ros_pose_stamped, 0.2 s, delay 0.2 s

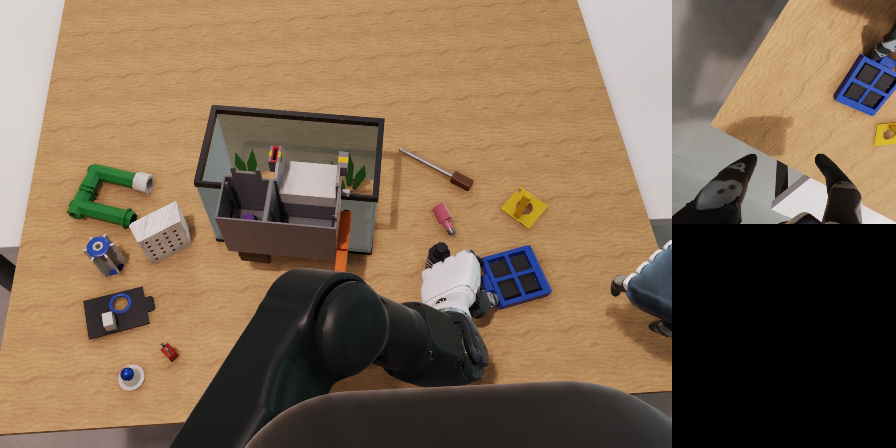R 333 -327 192, 13 -17 -98, 80 61 0, 45, tips 11 88 175, 12 148 182, -3 97 122, -22 100 124, -41 101 123. L 438 -204 34, 16 -61 -78, 97 24 1, 47, tips -10 89 176, -11 151 186, 4 98 123, 23 100 124, 41 103 123. Camera 109 34 886, 45 -2 -89, -5 -100 0
right_pose: {position: {x: 0.3327, y: -0.3268, z: 0.1924}, orientation: {x: 0.441, y: 0.891, z: -0.047, w: 0.098}}
right_gripper: {position: 0.0449}
right_thumb: {thumb_x: 0.0114, thumb_y: 0.0882, thumb_z: 0.1751}
right_index: {index_x: 0.0117, index_y: 0.1478, index_z: 0.1824}
right_middle: {middle_x: -0.0031, middle_y: 0.0970, middle_z: 0.1222}
right_ring: {ring_x: -0.0225, ring_y: 0.0996, ring_z: 0.1241}
right_little: {little_x: -0.0411, little_y: 0.1012, little_z: 0.1234}
left_pose: {position: {x: 0.4382, y: -0.2043, z: 0.0340}, orientation: {x: 0.583, y: 0.741, z: -0.202, w: 0.265}}
left_gripper: {position: 0.0469}
left_thumb: {thumb_x: -0.0099, thumb_y: 0.0888, thumb_z: 0.1764}
left_index: {index_x: -0.0105, index_y: 0.1505, index_z: 0.1864}
left_middle: {middle_x: 0.0037, middle_y: 0.0980, middle_z: 0.1228}
left_ring: {ring_x: 0.0230, ring_y: 0.1004, ring_z: 0.1239}
left_little: {little_x: 0.0415, little_y: 0.1027, little_z: 0.1232}

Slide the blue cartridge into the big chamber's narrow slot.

right_pose: {position: {x: 0.3327, y: -0.3269, z: 0.1921}, orientation: {x: 0.441, y: 0.891, z: -0.047, w: 0.097}}
right_gripper: {position: 0.0502}
right_thumb: {thumb_x: 0.0113, thumb_y: 0.0885, thumb_z: 0.1751}
right_index: {index_x: 0.0117, index_y: 0.1472, index_z: 0.1824}
left_pose: {position: {x: 0.4369, y: -0.2037, z: 0.0168}, orientation: {x: 0.586, y: 0.740, z: -0.201, w: 0.261}}
left_gripper: {position: 0.0445}
left_thumb: {thumb_x: -0.0099, thumb_y: 0.0880, thumb_z: 0.1765}
left_index: {index_x: -0.0105, index_y: 0.1507, index_z: 0.1863}
left_little: {little_x: 0.0414, little_y: 0.1028, little_z: 0.1230}
